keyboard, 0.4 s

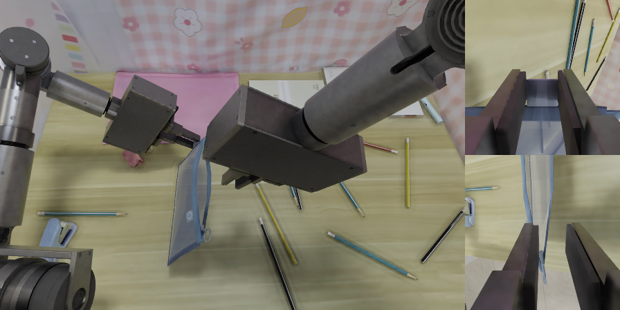R 11 359 163, -43 90 7, 90 44 -7, 14. L -77 500 318, 82 58 -5, 57 -80 17, 16. Camera 586, 2 87 49, 100 -2 0

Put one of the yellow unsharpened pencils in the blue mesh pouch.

R> d25 f62 s10 q11 l8 x1 L> x16
